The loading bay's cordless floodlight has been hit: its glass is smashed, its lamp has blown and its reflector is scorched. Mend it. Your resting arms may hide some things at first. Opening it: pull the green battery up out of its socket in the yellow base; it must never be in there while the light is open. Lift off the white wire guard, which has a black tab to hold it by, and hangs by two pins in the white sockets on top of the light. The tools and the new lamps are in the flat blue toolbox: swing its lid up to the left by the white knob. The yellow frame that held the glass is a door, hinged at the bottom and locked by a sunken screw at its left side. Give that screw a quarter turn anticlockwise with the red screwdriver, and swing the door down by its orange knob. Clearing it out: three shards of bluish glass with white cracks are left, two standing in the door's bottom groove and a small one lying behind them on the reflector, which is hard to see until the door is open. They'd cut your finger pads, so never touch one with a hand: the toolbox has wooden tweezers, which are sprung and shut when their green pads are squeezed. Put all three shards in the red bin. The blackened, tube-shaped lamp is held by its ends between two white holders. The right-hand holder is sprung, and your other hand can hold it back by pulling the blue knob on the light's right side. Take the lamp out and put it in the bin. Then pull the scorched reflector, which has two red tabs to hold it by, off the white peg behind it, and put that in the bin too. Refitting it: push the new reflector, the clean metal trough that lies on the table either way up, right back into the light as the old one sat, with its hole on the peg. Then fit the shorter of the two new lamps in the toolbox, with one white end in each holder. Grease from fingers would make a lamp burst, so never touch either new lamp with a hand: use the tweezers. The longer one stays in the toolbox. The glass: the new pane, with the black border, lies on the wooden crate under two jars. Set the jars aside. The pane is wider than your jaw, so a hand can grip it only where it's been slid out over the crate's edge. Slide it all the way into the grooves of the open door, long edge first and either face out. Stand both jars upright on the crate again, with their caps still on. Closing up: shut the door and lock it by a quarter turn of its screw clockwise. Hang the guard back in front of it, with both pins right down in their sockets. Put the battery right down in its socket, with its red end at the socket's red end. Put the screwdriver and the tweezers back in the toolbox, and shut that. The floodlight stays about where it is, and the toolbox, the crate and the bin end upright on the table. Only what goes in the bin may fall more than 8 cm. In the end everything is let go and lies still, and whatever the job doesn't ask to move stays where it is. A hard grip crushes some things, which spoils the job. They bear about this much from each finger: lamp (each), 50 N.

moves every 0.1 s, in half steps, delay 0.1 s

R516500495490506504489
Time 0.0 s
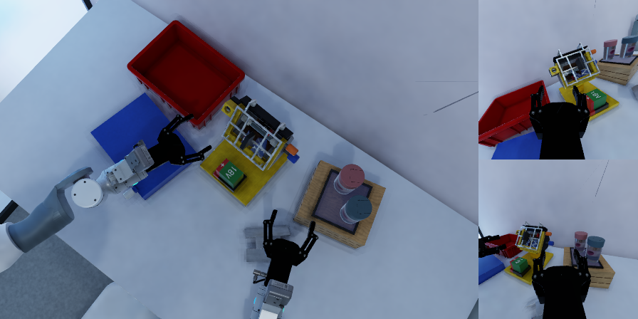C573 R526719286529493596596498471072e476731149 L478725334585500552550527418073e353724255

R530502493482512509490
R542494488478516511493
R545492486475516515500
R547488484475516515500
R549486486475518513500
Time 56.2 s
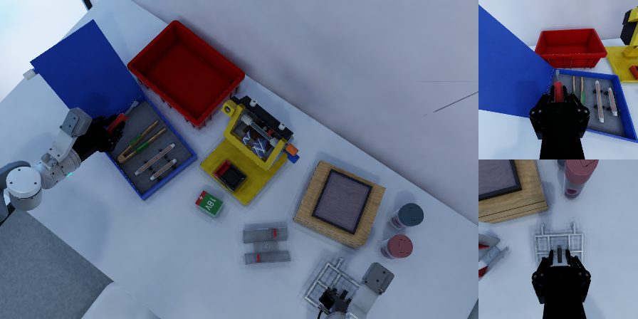C573 R555752247523592531581500441032e525685146 L427742347551545573579509439020e325711253

hold
hold
R492472492
R485444483
R496450488
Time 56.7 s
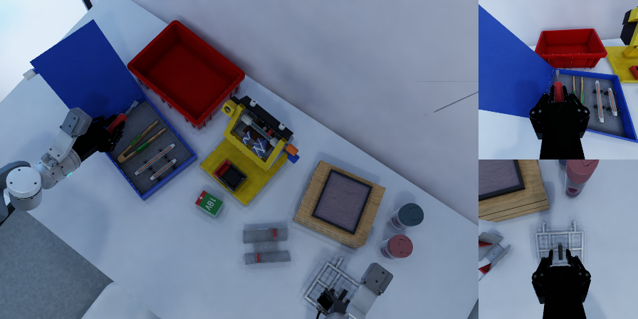C573 R553747245522593531581501441034e525684146 L427742347551545573579509439020e325711253

R494458510506488488500
R483458529507476482500
R478462541509472480500
R482470547509472478500e504486506
R478476549509470480500e506486508
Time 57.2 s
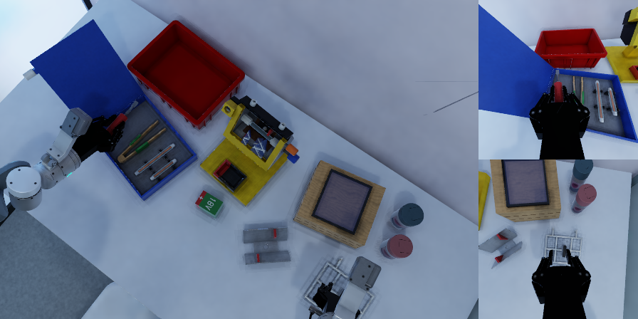C573 R550738252529586541590491457034e526681144 L427742347551545573579509439020e325711253

R482476549509470478500
R484478547509472478500
R478482549509472480500
R478482549509472480500
R478482549509472480500
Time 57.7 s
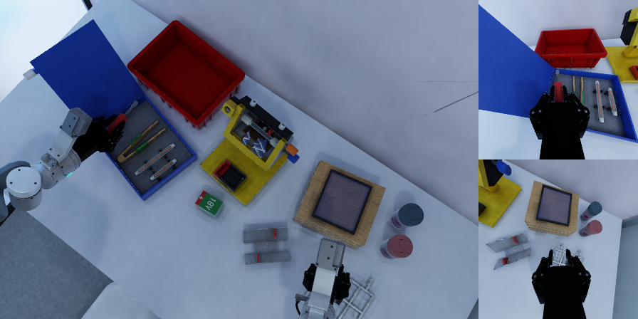C573 R546732265533576556594474480034e527680146 L427742347551545573579509439020e326711254

R480484545507474480500 L524484493494502500490
R482486541507476482500 L549466486488506500490
R485490533506480488500e504486510 L556456490490506496490
R489492526506484488500 L556452494490508496490
R493488528505484486500 L560452492488510498490
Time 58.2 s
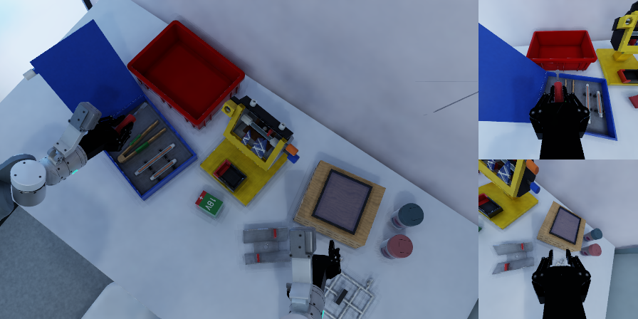C573 R542729275532567567592460496034e528678149 L435737344554553566576503435020e332713258

R487490531506482488500 L564442495490512498490
R491492520504488492500 L546458500494508498490
R493494520504488490500 L544458502494508498490
R491492526506484488500 L554460496488514500490
R487492531506482488500 L562446497488516500490e550474560
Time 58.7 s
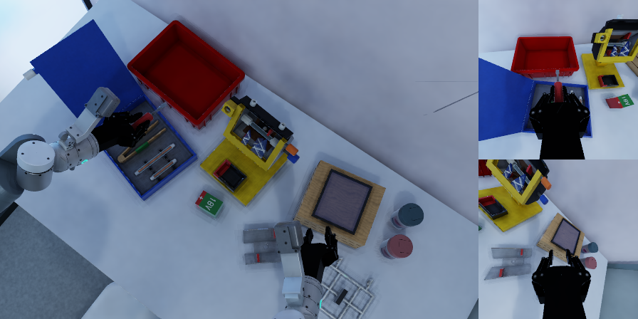C573 R540726281529561574587451507034e528677151 L448727342559560554569497428020e343713267

R493494520504488492500 L544456502494510500490e528470551
R493494520504488490500 L540456506496508502490
R491492526503484486500 L550458498490510502490
R487494531506482488500 L564444495488512500490e560466552
R493494520504488492500 L546458498492508500490e532460545
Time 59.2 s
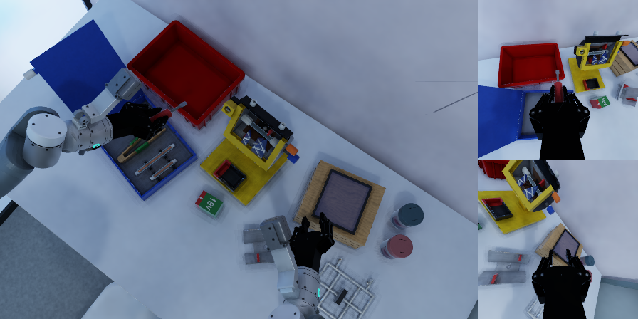C573 R537724288524555580579441516034e529677154 L461717339563566541561490422020e356708278

R493496520504488490500 L542460496494502502490
R489490528506484488500 L549464486488498502490
R487492531506482488500 L569456473484498501490
R493494518504488490500 L545468486490498502490e537460531
R491494526504484488500 L539480474492486500490e533474519
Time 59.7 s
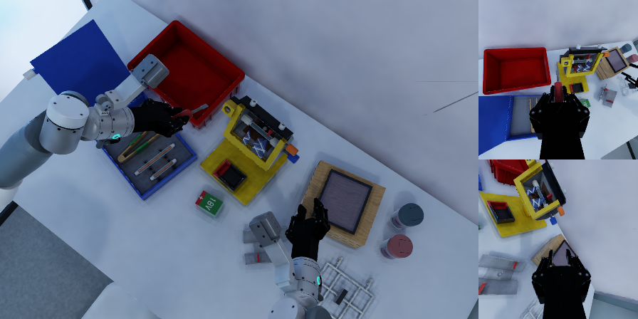C573 R535722294519549585571433523034e529677158 L472709335562571534562483423020e369701285

R484488541507476482500 L533492467488470504490
R482486549509472478500 L540498454490476508490
R482488547507472478500 L537498464495484514490e522424543
R486488545507472478500 L526500493501498524490e510390558
R488488541507476482500 L509488530511508530490
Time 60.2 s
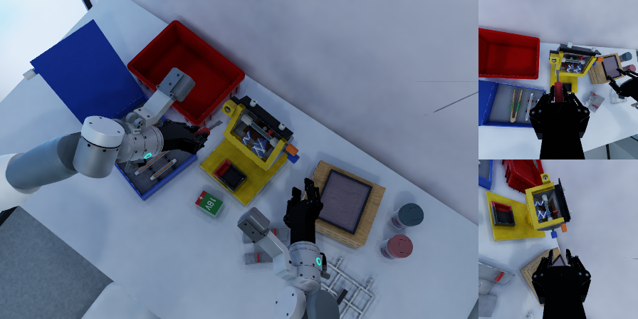C573 R530719305506540591550420532034e529676164 L479711328546580538576487436020e377691290

R493492530506484488500 L509484528509508520490
R493492524504486490500 L513490513505508514490
R493494520504488490500 L510496510503506514490e517448513
R493494518504490490500e497508516 L508496510502504512490e513444513
R495496514502490492500 L505490514504504510490
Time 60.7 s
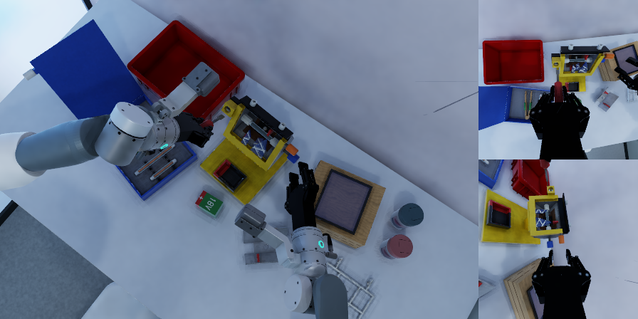C573 R529717311498536593537414534034e528676170 L481710331537585538572500431020e382677295

R494498512502492496500 L504492510504504508490
R496498512502494496500 L506496504502504506490
R494496512502492494500 L506500504500504506490e506456506
R494496512502492494500 L504498506500502506490e504448508
R498498508 L499490514504500506490
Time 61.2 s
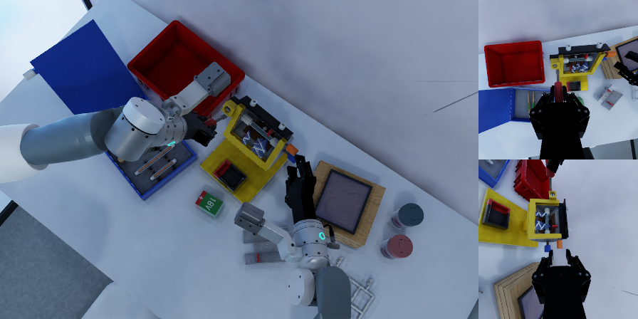C573 R527716315494535593531412535034e528677173 L482710332533587538569505428020e384670296

L500492508
hold
hold
hold
R497508516 L504504502
R497512530502500498500 L506506506502498500490
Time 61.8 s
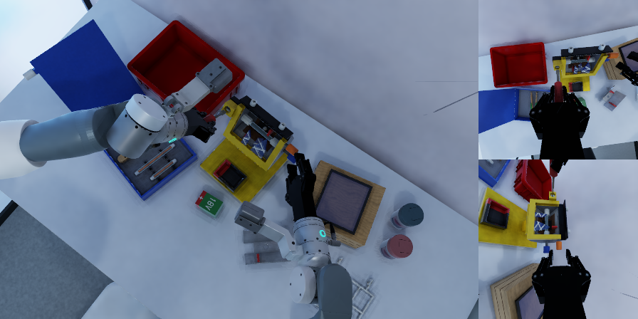C573 R527716315493535593530411535034e527677175 L482709333532587538570506428020e384666297

R495510526 L504506506
R497512520 L504506504e498468502
R499512520 L502506504e496462504
R499512518 L497496514
R499510514 L500498510
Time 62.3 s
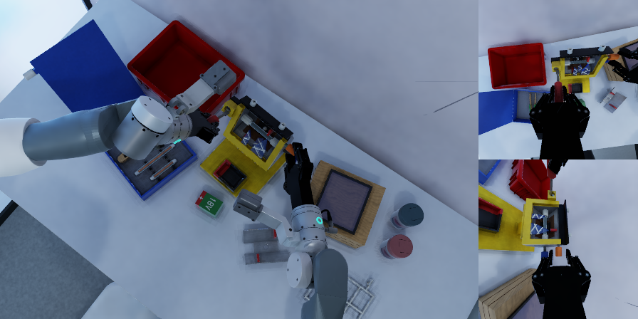C573 R527718322494534594529411535034e526678181 L483710334532586539570507429020e385662297

R498508508 L500502506
R498506502 L502502504e500484500
R500504500 L502504504e502480500
L500500508
L500500506
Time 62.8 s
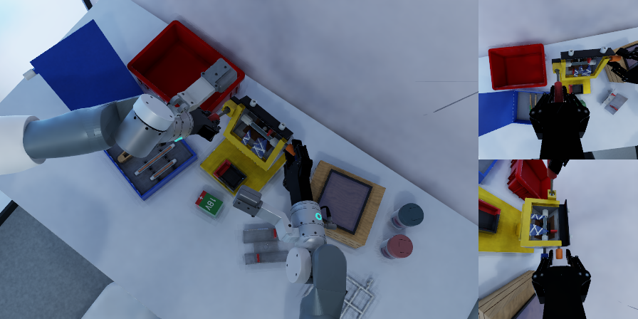C573 R527719323494534594529411535034e525679182 L484711335532586539570507429020e385660297

L502500504
L502498502
L500500500
L500504500
L500504500
L500502502e502490500
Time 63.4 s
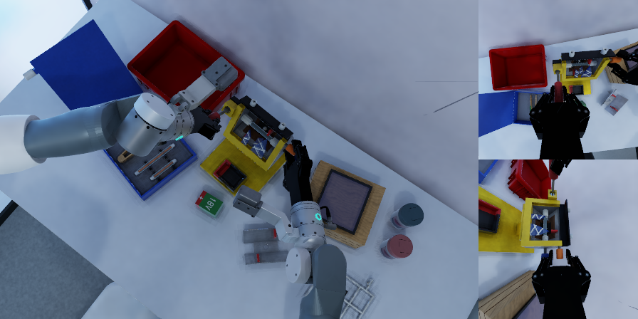C573 R526719323494534594529411535034e525679182 L484711336532586539570507429020e385659297

Le502488500
hold
hold
hold
hold
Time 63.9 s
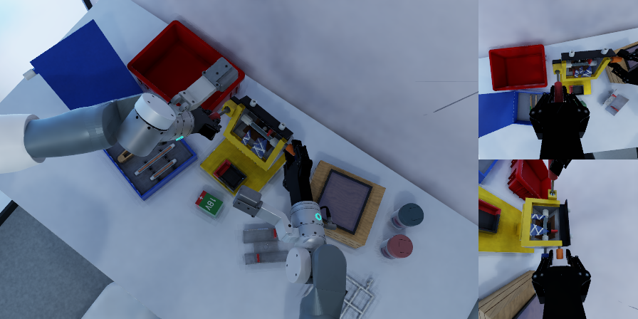C573 R526719323494534594529411535034e525679182 L484711336531586540570507429020e385659297

L502500502
L502502504
L502502502490492490490
L500500500483482483490
L496500504481478479490
L498500502481480479490
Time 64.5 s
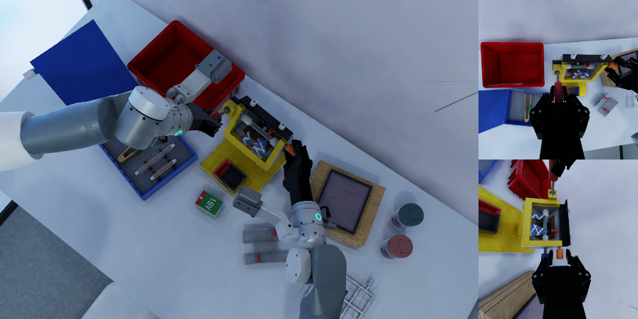C573 R526719323494534594529411535034e525679182 L485711336537586534577493437020e382661297

L498502502479480477490
L498502502481480477490e474544501
L496502502481480477490e476550499
L498504500479480477490
L498504500479480479490
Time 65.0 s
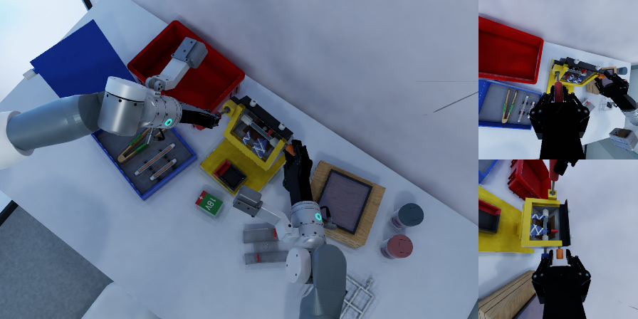C573 R526719323494534594529411535034e525679182 L485711336549583527583466455020e376669297

L498504500479480479490
L498504498479480477490e480554491
L496504498481480477490e481564487
L498506498479480477490
L498504498479480477490
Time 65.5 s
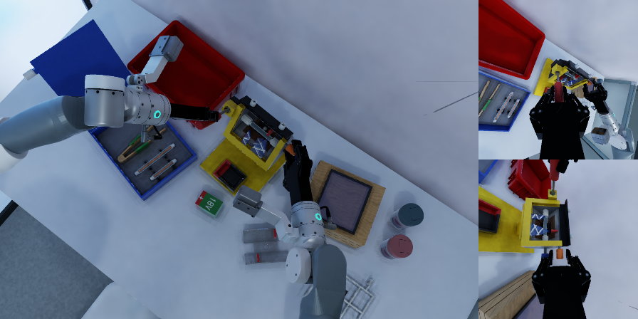C573 R526719323494534594529411535034e525679182 L484711337561576523579443479020e371680296

L498504498479480477490
L498504496481480479490e491562476
L498506496481480479490e497572470
L502508496477480475490
L500508496479480477490
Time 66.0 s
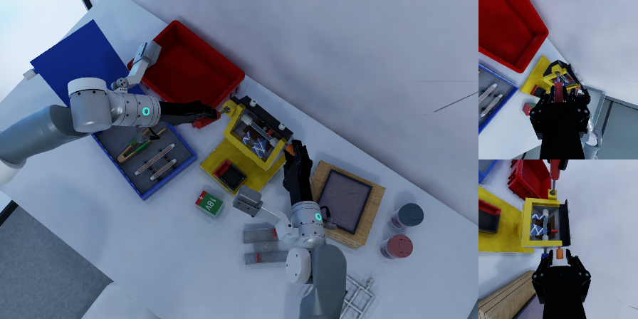C573 R526719323494534594529411535034e525679182 L484711337571566523567426505020e367692291

L500506494479482479490e497556468
L500506494479482479490e504564460
L502506494479480477490
L502506492479480477490
L502506492479480477490e510558454
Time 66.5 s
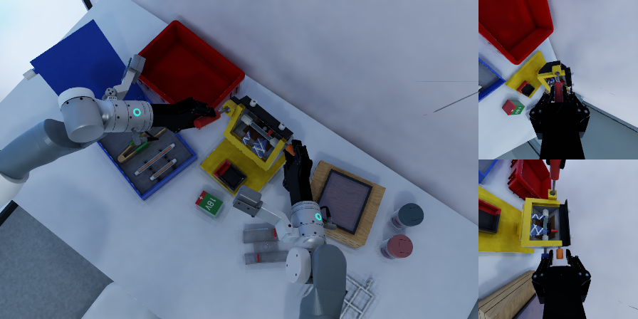C573 R526719323494534594529411535034e525679182 L484711337579556526548418530020e366704283

L502504494481480477490e522564445
L504504492479480475490
L504504492487490485490
L504502494496498496490e507514486
L504500494508510510490e518500501
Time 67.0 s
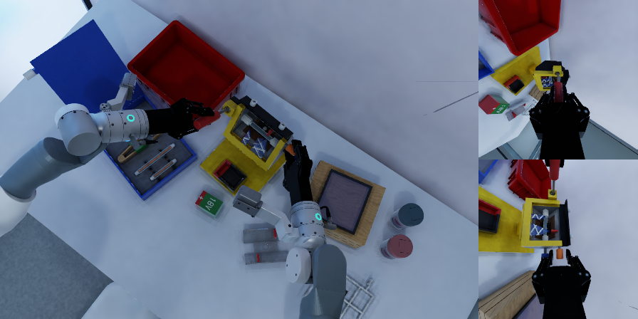C573 R526719323494534594529411535034e525679182 L483711337583548530531417545020e368712276

L504500492517520519490
L502492494513514513490
L500488492506508506490
L495488486e513512487
L493486482e513516481
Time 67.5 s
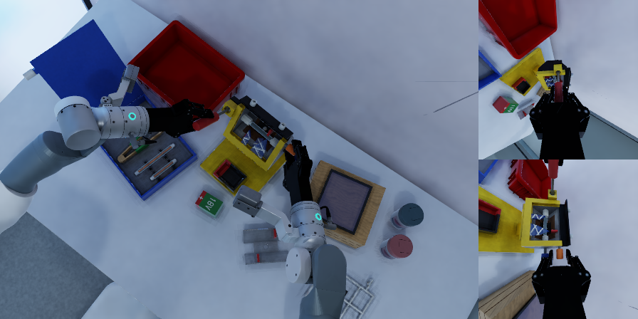C573 R526719323494534594529411535034e525679182 L482711336580554526544417535020e370711277

L495486482
L493490486
L496492492
L498498496
hold
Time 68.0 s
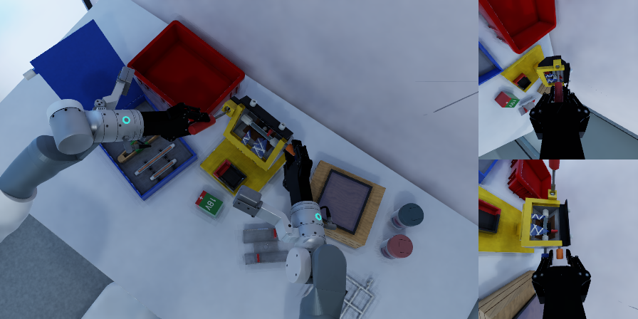C573 R526719323494534594529411535034e525679182 L481709333581553526543417535020e370713275

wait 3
L487496485506498506490
L475494469514496511490
L479510465525504515490
L485528469529510517490
L485538473531512519490
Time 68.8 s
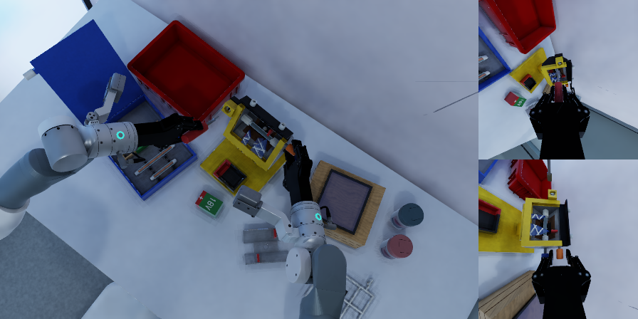C573 R526719323494534594529411535034e525679182 L477710328576556534552417521020e365713274

L485536471531514517490e450492502
L485538471531514517490e450488504
L483540475531514519490
L485538471529514519490
L485536473531514519490
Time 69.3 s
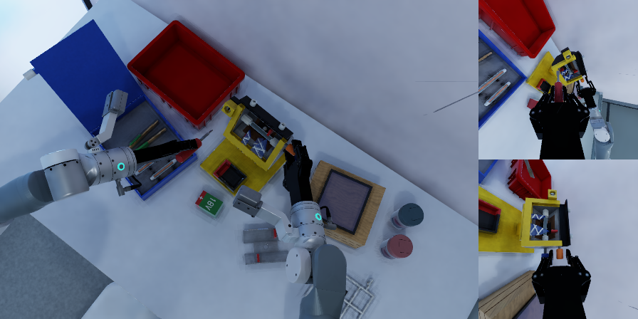C573 R526719323494534594529411535034e525679182 L473718322572556541564424492020e354712273

L485536471531514517490
L485538471529514517490
L485540471529514519490
L485538471531514519490
L485538469531514517490
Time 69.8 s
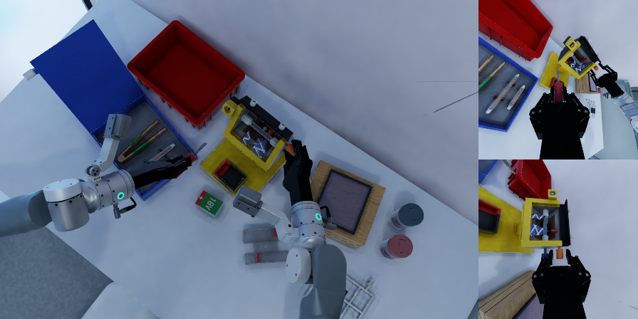C573 R526719323494534594529411535034e525679182 L469726316568554549572441464020e347711272

L485538469529514517490
L487540469529514517490
L487538471529514517490
L487540469529514519490
L487538469529512519490
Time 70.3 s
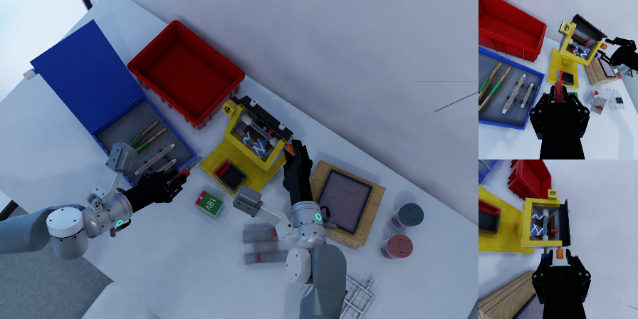C573 R526719323494534594529411535034e525679182 L466734310567549556574465442020e341709271

L489538466529514517490
L489538466529514517490
L489540468529514517490
L489540468529512517490
L489540472527512517490
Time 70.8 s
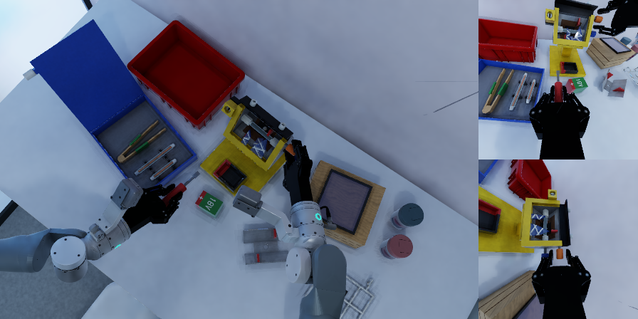C573 R526719323494534594529411535034e525679182 L463742303567542561569494428020e339709270

L491538474523510515490
L493524484512506510490e498508490
L496526490504502504490
L500524496502500502490
L500526496
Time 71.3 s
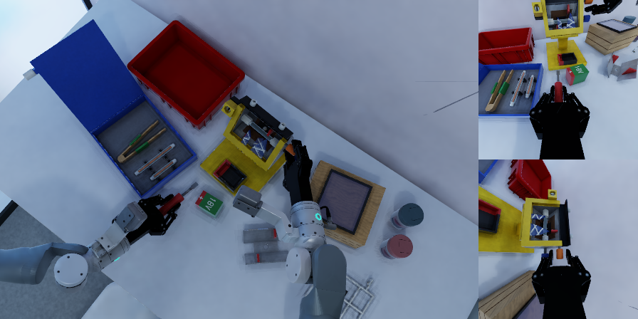C573 R526719323494534594529411535034e525679182 L462749299567540563566507425020e338710268

L500520496502502502490
L500514496
L500514496
L500514498
L500518498
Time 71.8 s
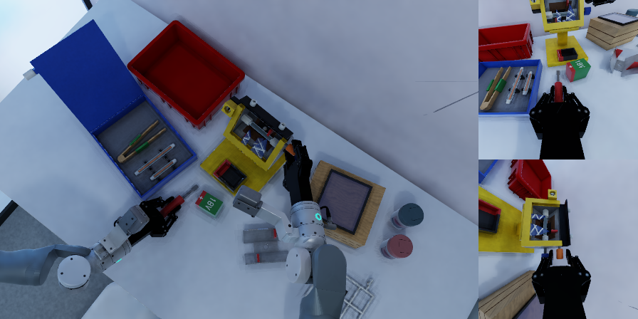C573 R526719323494534594529411535034e525679182 L462752299567540563565508425020e338710268

L502516498
L502510498
L502504498
hold
hold
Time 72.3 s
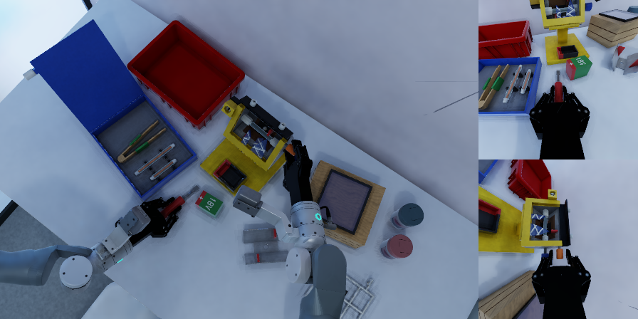C573 R526719323494534594529411535034e525679182 L462754299567540563565508425020e339711267

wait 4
R500500500500500500466 L500500500500500500517
R500500500500500500466 L500500500500500500517
R500500500500500500478 L500500500500500500514
R500500500500500500484
R500500500500500500484
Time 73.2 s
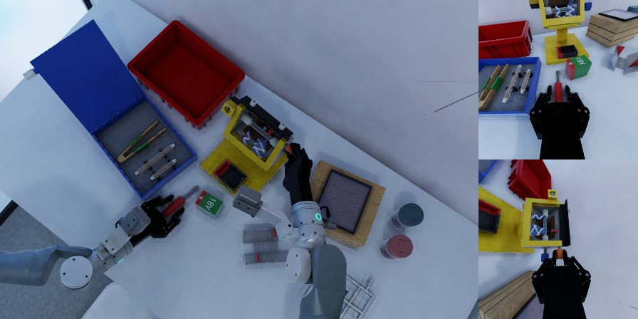C573 R526719323494534594529411535017e525679182 L462754299567540563565508425035e339711267

R500500500500500500484
R487490485
R473480469
R464482459
R462486456
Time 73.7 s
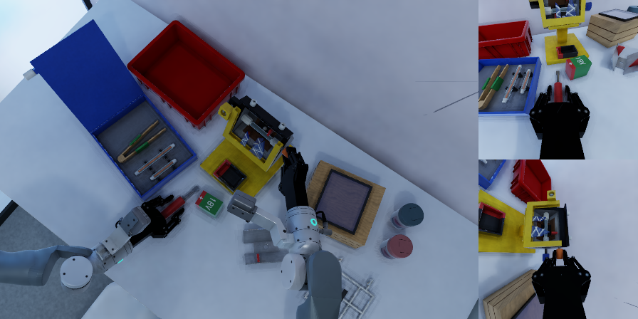C573 R522716319494534594529411534017e527678177 L462754299567540563565508425035e338711267

R462496456 L492472492
R464502457 L485444487
R477504471 L488450490
R479508475 L479466521
R477512471 L466472547498498500500
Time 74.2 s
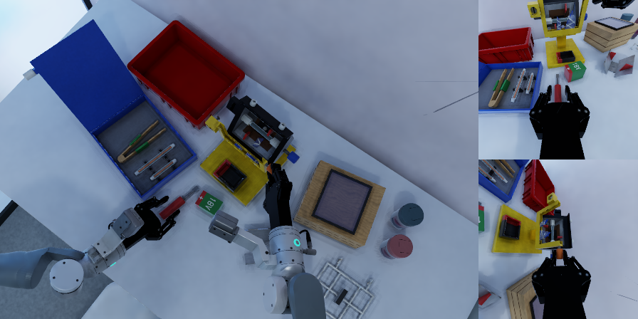C573 R515716310494534594529411534017e528677169 L459746297568541562565507424035e335707269

R477514471 L466468553
R479518475 L468470555500496498500
R479520475 L466478561
R479524475 L463478572500496498500
R485518483 L474484549
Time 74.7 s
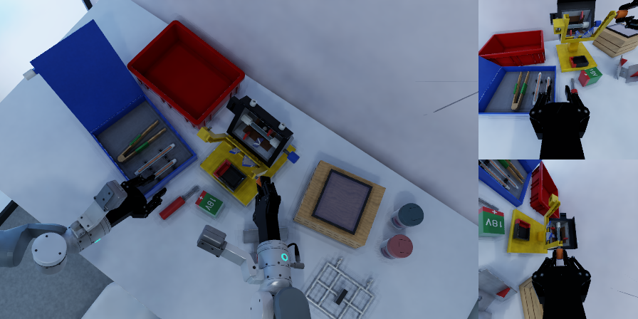C573 R510719304494534594529411534017e529678164 L451741311567541562566504425035e328699271

R487522485 L474488549e480480497
R485528481 L470490557498498498500e476474497
R481534477e495520484 L457492572498494498500
R487526485e496516488 L472494547
R492528488 L476502541
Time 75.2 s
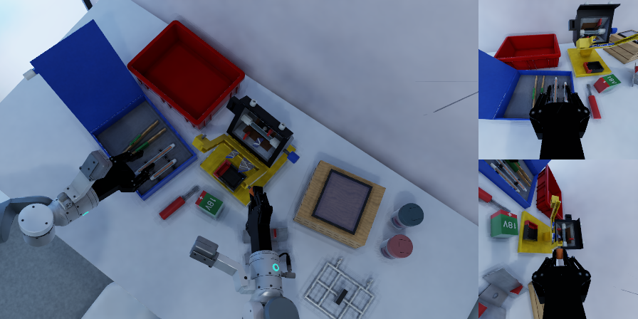C573 R506724300494534594529411534017e528680161 L444739324566540563568503427035e323692272

R492528488 L478506541498498500500
R489534486 L472506547
R492530488 L480502539
R496522492 L483502531500498500500
R498516494 L487502525
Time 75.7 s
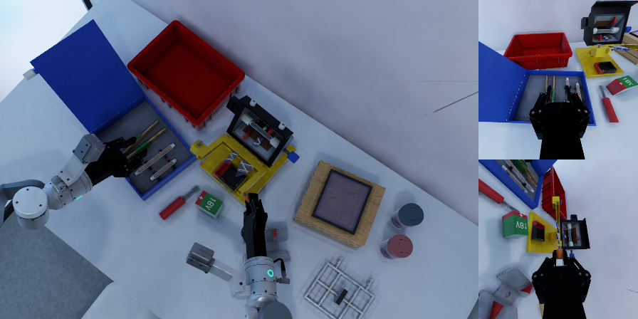C573 R505729298493534594529411534017e528682160 L440741332566541563569502427035e321689272

R500514496 L489502520
R500514496 L491502518500498498500
R500512496 L491502518
R500512496 L491504516
R500512496 L491506514
